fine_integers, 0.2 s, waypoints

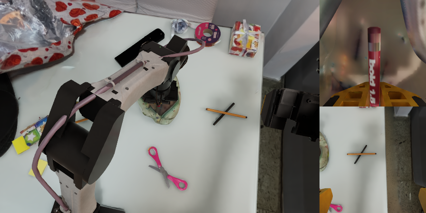R 278 -223 322, 51 -1 -86, -1 -100 0, 94. L 367 54 39, 4 4 -100, 15 -99 -3, 8. Camera 97 -1 701, 35 7 -93, 19 -98 0
27810,-22283,32233,30239,-196,8346,9400,36710,5405,3868,-30956,-2375,-628,787

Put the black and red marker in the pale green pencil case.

27808,-22282,32242,30237,-195,8351,9400,36437,5592,3848,-30918,-2416,-1714,0
